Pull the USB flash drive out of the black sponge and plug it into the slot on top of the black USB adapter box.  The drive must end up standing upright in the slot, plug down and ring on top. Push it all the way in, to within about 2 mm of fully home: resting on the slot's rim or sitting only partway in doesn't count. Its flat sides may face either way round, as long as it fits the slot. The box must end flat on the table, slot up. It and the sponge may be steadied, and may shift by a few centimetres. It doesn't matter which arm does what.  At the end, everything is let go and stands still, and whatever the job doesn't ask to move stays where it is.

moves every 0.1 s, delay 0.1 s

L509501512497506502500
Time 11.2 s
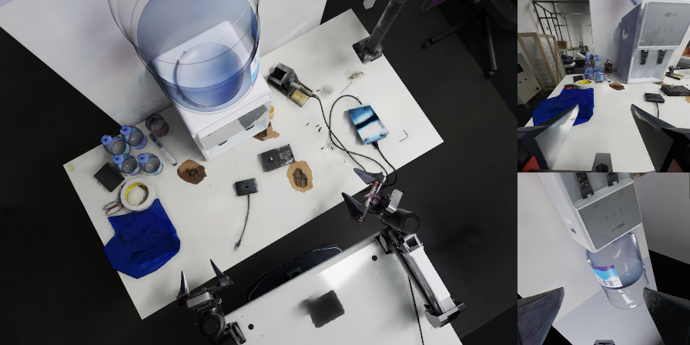C581 R562791288422473557454463420088 L453817227465521591593499536088

L518503524493511505500
L516497523495510506500
L514491524498510508494
L517493528496512509494
L515494524497510508500
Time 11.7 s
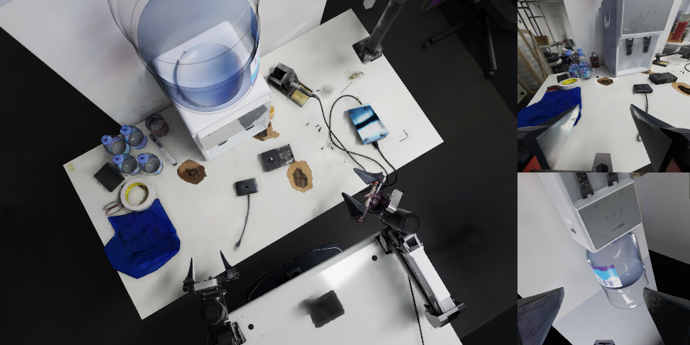C581 R562791288422473557454463420088 L461821236480532593598506519084

L514492525497510508500
L517495529495512508500
L515495525496510506500
L517495525497511506493
L520497528495513507493
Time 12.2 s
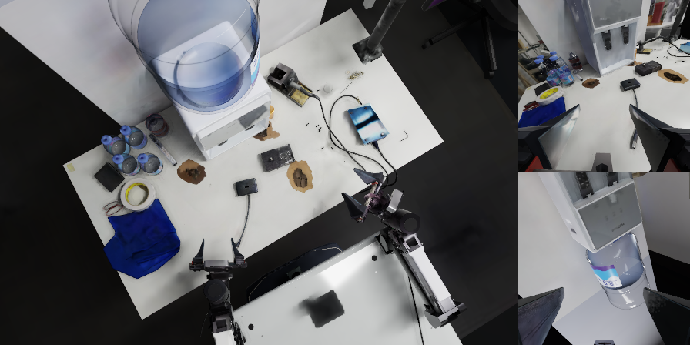C581 R562791288422473557454463420088 L470822248493540591599516500081

L517497524496511506500
L518498524496512506500
L521500528494513507500
L518500524495512506500
L518501523494512506494
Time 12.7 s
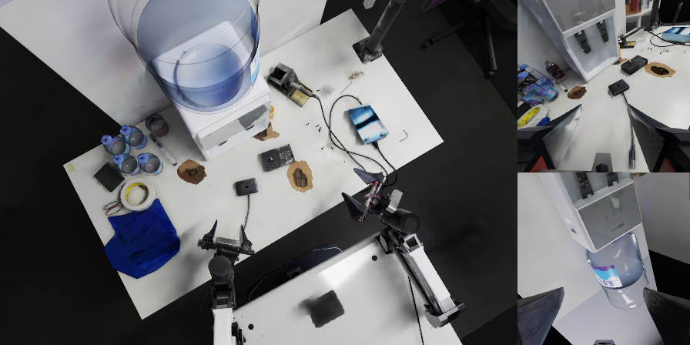C581 R562791288422473557454463420088 L479822260507549587595524479076

L520503526492514506494
L518502521494512505500
L519503521493512505500
L522503526492514506500
L518502522494512506500
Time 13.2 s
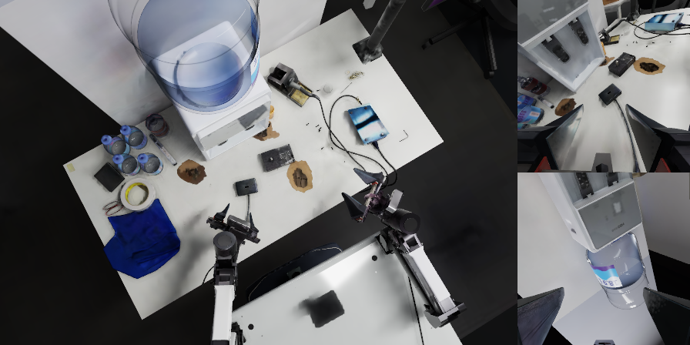C581 R562791288422473557454463420088 L487824272518559578587527459070

L518504520493512506493
L521504524491514506493
L519503520493512505500
L519504519493512505500
L521505523491514506500
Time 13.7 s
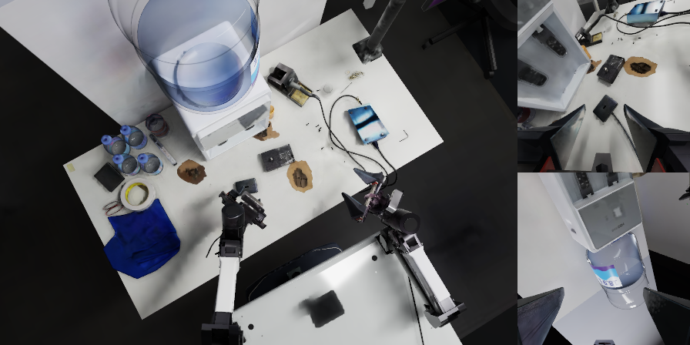C581 R562791288422473557454463420088 L496825283527570567575529440064

L518503520493512505500
L518505518492513506500
L520506522491514506500
L518505518493512505500
L516507516492512505500
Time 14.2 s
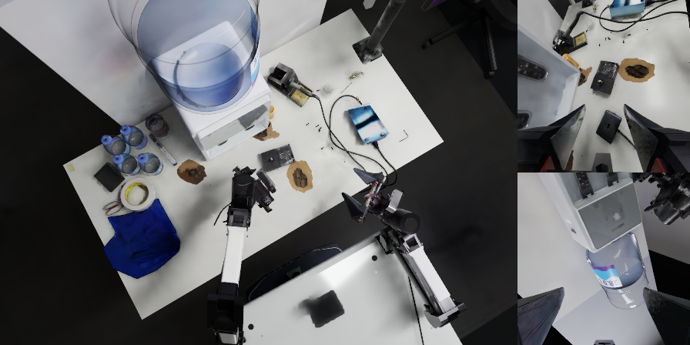C581 R562791288422473557454463420088 L505827295532579553559527424064

L514507519492513505500
L514507519493513504500
L510506507494508503500
L507505505495507502500
L505505507496506502500
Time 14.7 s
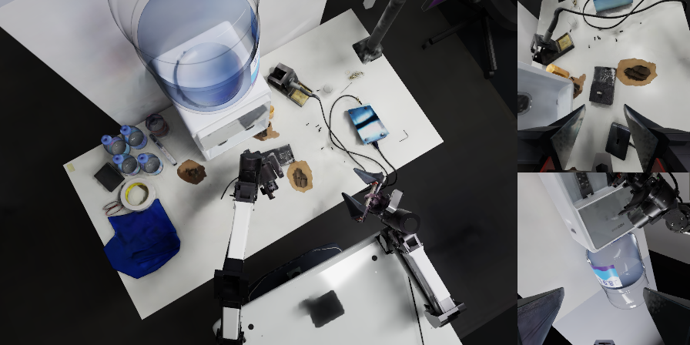C581 R562791288422473557454463420088 L510831304534585540545522414064

L504507508496506502500
L503506505496506502500
L503504504497505502500
L503503502497504501500
L503503503497504501500
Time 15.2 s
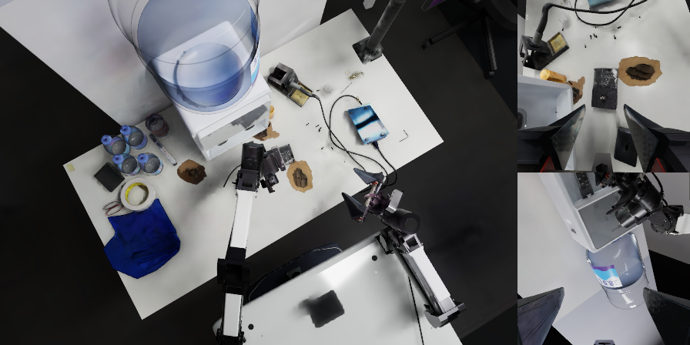C581 R562791288422473557454463420088 L511834308533588534538520410064

L504503503497504501500
L504503502497504501500
L503502499498503500500
L502500497
L502498497
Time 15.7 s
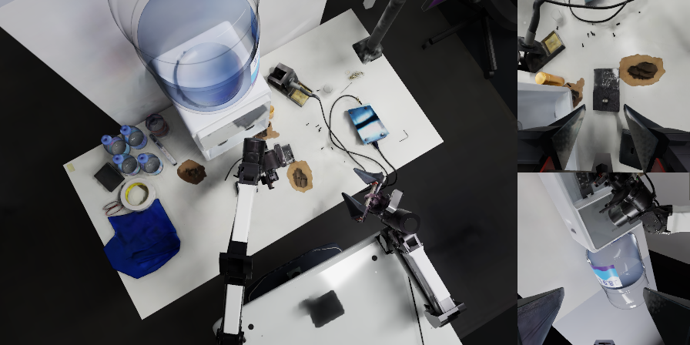C581 R562791288422473557454463420088 L512836310533590530534518408064

L502498497
L502498498
L502497498
L501497499
L501497499
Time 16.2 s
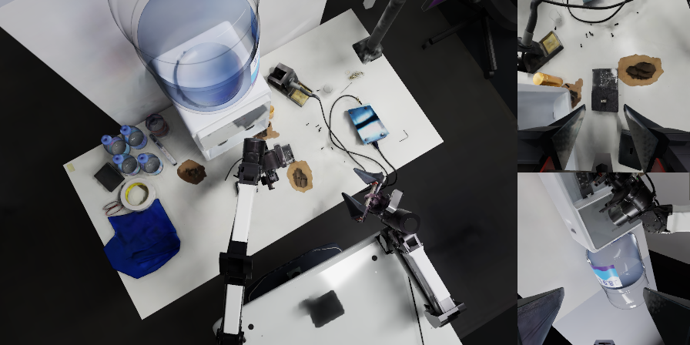C581 R562791288422473557454463420088 L512836310534590529534517407064

L500497500
L500498500
hold
hold
hold
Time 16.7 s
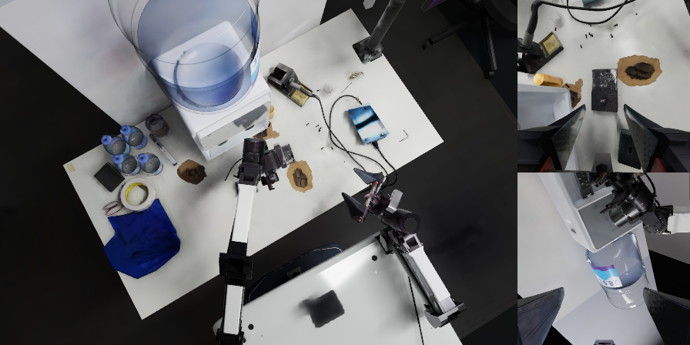C581 R562791288422473557454463420088 L512835309534590529534517407064

hold
L501507503500501500476
L501514506500501500476
L501519507500501500473
L500521506499501500485
L500515505499500500492
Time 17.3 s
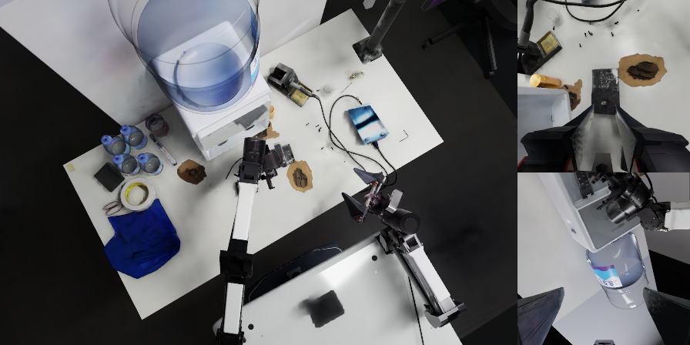C581 R562791288422473557454463420088 L513839311534589529532518407031

L499512504
L499511503
L499512503
L499511502
L499512501
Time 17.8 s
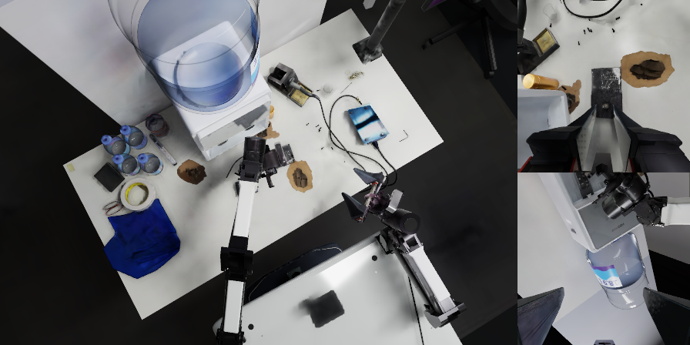C581 R562791288422473557454463420088 L513842312534589529532518407027

L498513502
L498512501
L499510501
L499507501500500500473
L499505501500500500473
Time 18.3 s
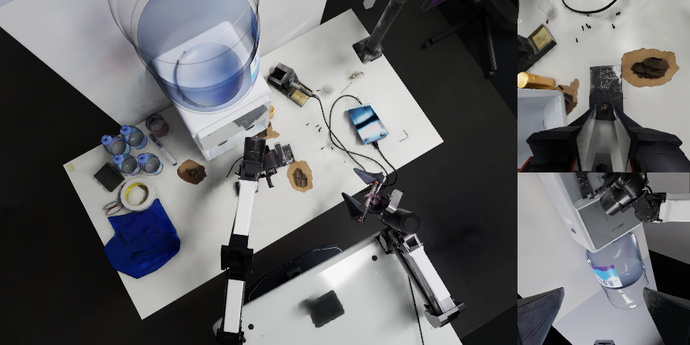C581 R562791288422473557454463420088 L513845313534589529532518407021

L499505500499500500486
L499503500499500500489
L499503500499500500489
L499503499499500501489
L499502499
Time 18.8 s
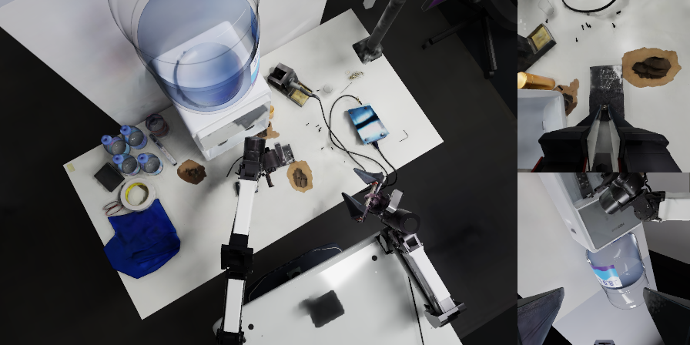C581 R562791288422473557454463420088 L513846313535589529532517407011

L499502499
hold
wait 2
L499498499
L500495499
L500489497
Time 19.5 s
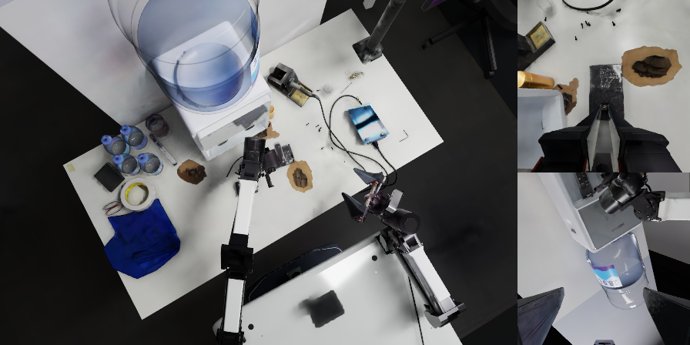C581 R562791288422473557454463420088 L513846313534590528532517407011

L500484497
L500479497
L501474498
L500475497500492497490
L500479496498485496490
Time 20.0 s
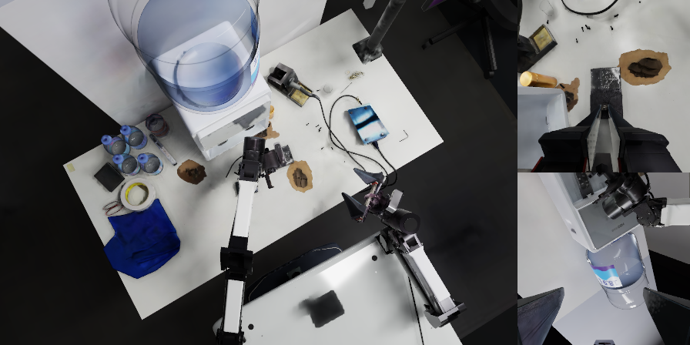C581 R562791288422473557454463420088 L512841311533590527533516407011

L498484494496480495490
L497488492496479495490
L496491491496478494490
L495491492497478494490
L495492492497478494490
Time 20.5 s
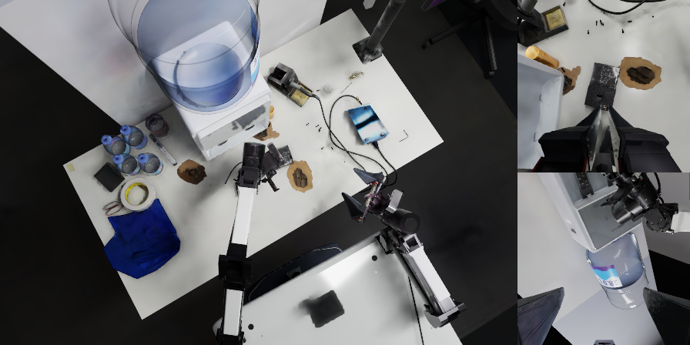C581 R562791288422473557454463420088 L510837306531591528559505419011

L495493492497478495490
L496493492497478495490
L497494491497478495490
L498494491497479494490
L499495491497479494490
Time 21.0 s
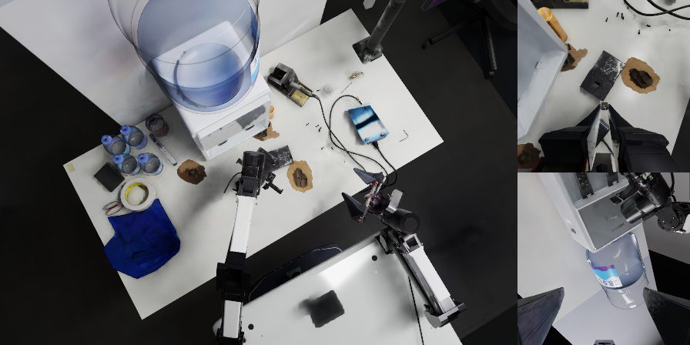C581 R562791288422473557454463420088 L508837301527592530582495442011

L500496491496478495490
L501497491496478495490
L500498490497478495490
L499498490497478495490
L496498492497478495490
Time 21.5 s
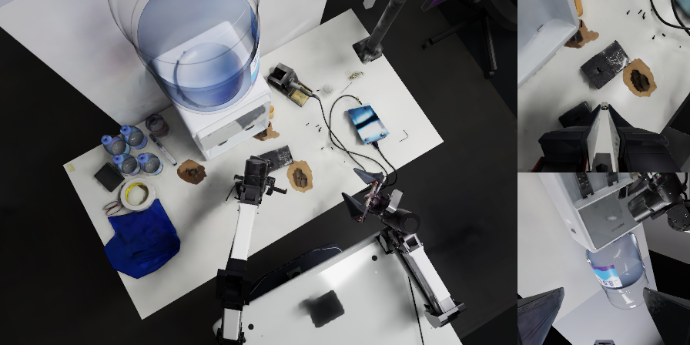C581 R562791288422473557454463420088 L507838296523593530595485472011

L495499493497478495490
L492500496497479495490
L492499499498482496490
L492498500498485496490
L492498501498486497490
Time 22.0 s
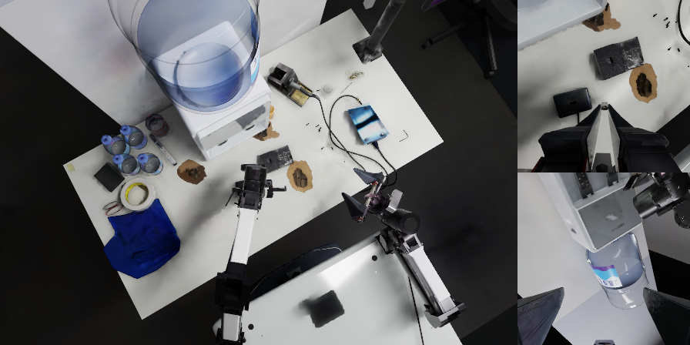C581 R562791288422473557454463420088 L504840292521593529598478502011

L491499500498487497490
L492500499498487497490
L493499499498489498490
L496497501500493499490
L498496501501497500490
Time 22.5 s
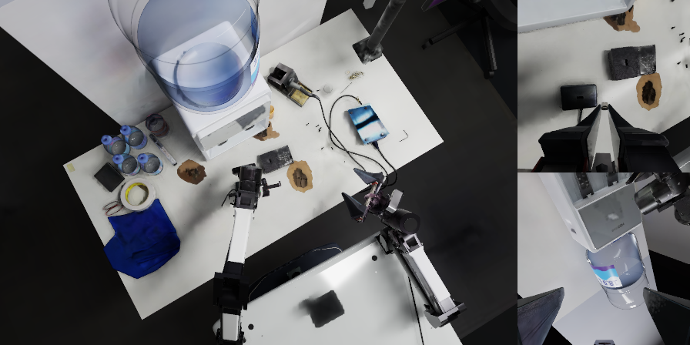C581 R562791288422473557454463420088 L500842292519594529595475520011

L499496502
L499496502
L499496502
L499496502
L499496502
L500498501
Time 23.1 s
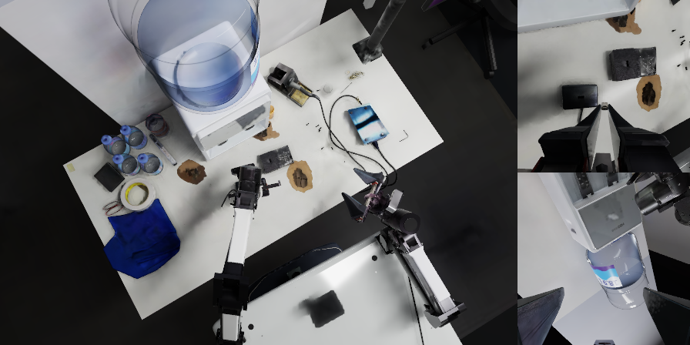C581 R562791288422473557454463420088 L500841292519594529594474521012

hold
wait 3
L491501499501500500490
L483502498502501501490
L481502499503501501490
L484502500
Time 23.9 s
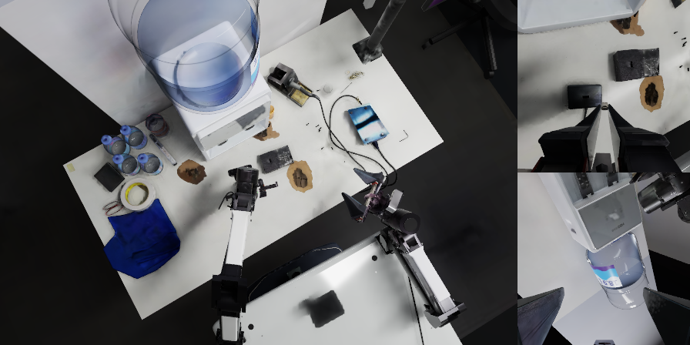C581 R562791288422473557454463420088 L496841291518593531594475522012

L488502501
L492502500
L493501500
L496500500
L496501500
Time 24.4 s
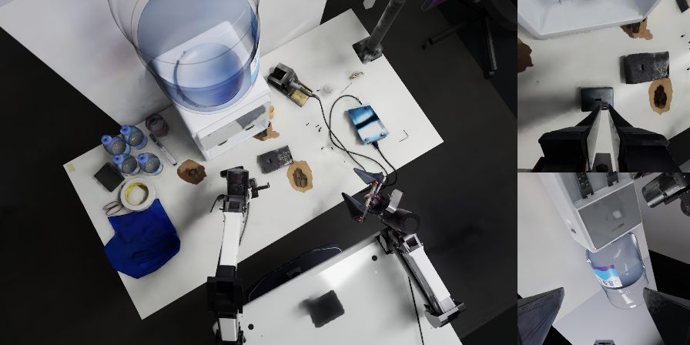C581 R562791288422473557454463420088 L491842291517593533595475521012

L495502500
L496502499
L497502500
L499502500
hold
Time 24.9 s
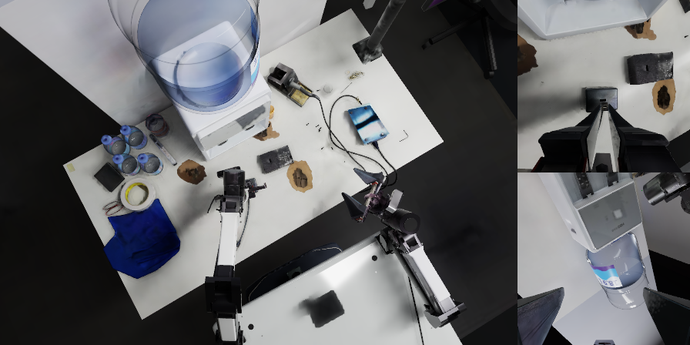C581 R562791288422473557454463420088 L488843291517593533594475522012

hold
hold
hold
hold
hold
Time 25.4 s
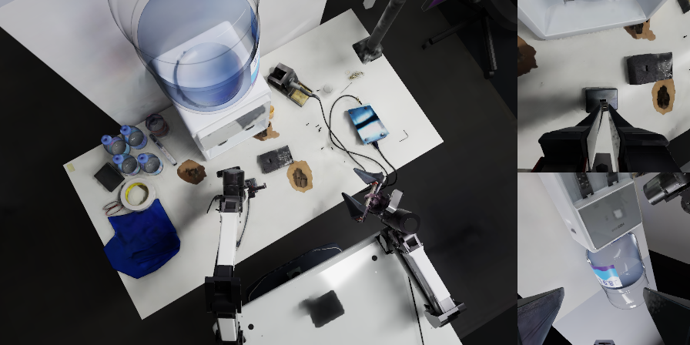C581 R562791288422473557454463420088 L488843291518593533595475521012

hold
hold
L500504499
L500506499
L499506499
L499505500
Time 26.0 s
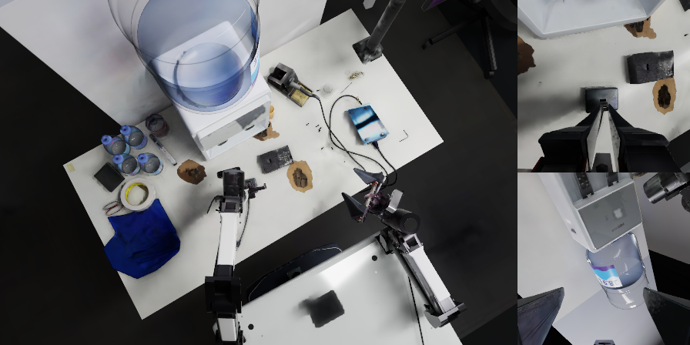C581 R562791288422473557454463420088 L489843291518593533595474520012

L498505500
L498505500
L497505500
L496505500
L496506499499499502490
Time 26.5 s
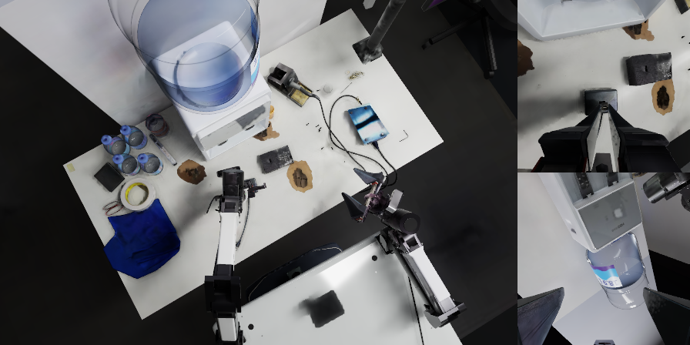C581 R562791288422473557454463420088 L489844292519592534594473519012

L495506499499499505490
L496507498500498510490
L497506497501498514490
L499505498500498516490
L500505498499498516490
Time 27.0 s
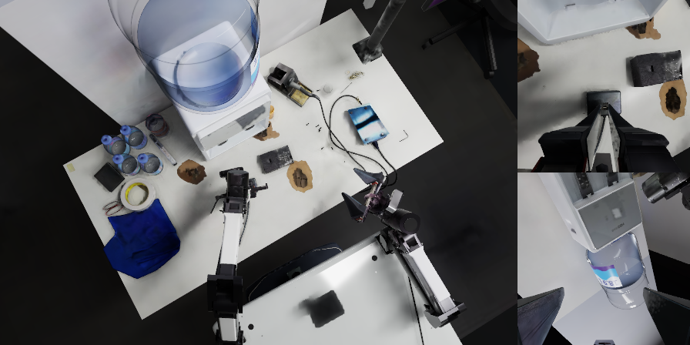C581 R562791288422473557454463420088 L488845292509593536597484519012

L500506498499498512490
L499507499500498509490
L499508498500498505490
L498508498500499503490
L498506498
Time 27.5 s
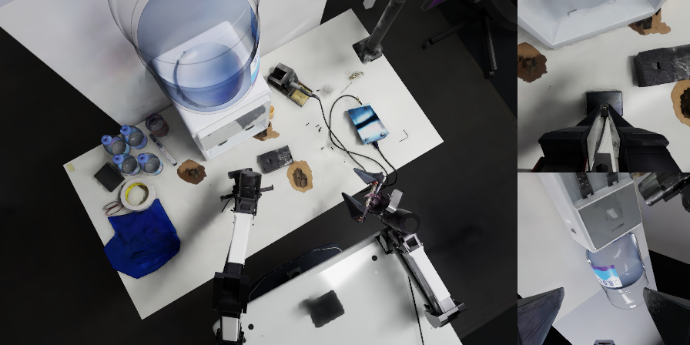C581 R562791288422473557454463420088 L489847292495593537598497520012

L498505498
L498505498
L498505498
L498505498
L498505498
L498505498
L498505498
L498505498499499501514
L498505498499499501513
L498504497498499501510
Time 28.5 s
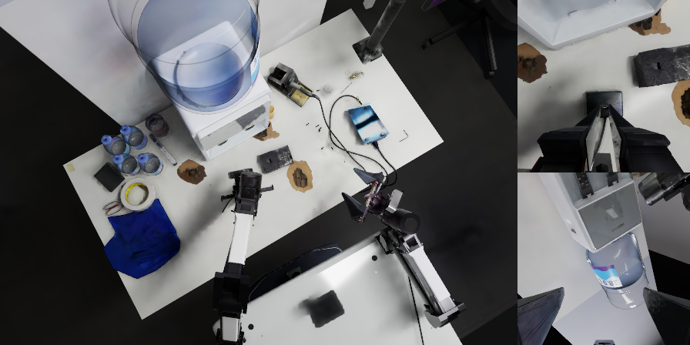C581 R562791288422473557454463420088 L489848292495593537598498520018

L498498500
L499497501
L500498501
L500492501501500500511
L500486501500500500511
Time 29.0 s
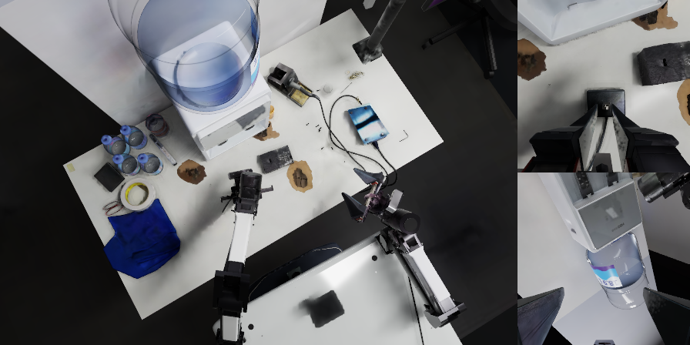C581 R562791288422473557454463420088 L489848291494593535598499521025

L500477498500500500506
L499470495
L498464487
L498461481
L498464479
